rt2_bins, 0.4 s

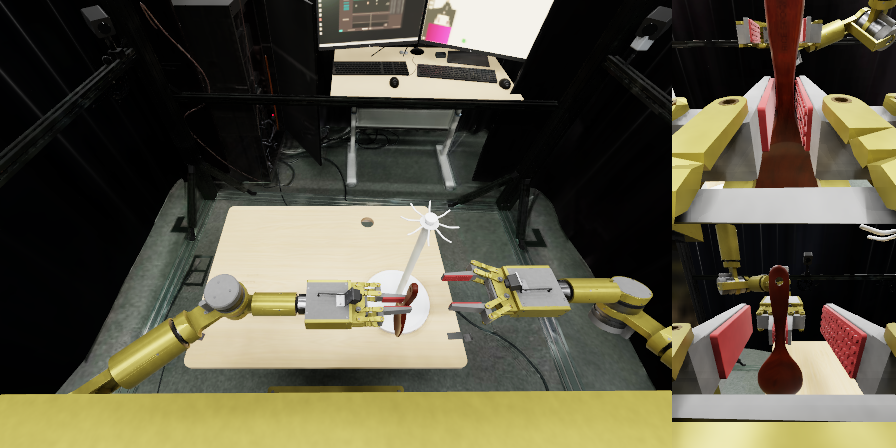R 308 -229 346, 0 100 -1, 100 0 0, 53. L 302 -139 300, 0 -100 -1, -100 0 1, 15. Base. Camera 62 1 880, 61 0 -79, -1 -100 0

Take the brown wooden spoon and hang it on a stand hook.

0 128 128 128 128 128 128 83 129 127 130 127 128 128 255 128 128 128
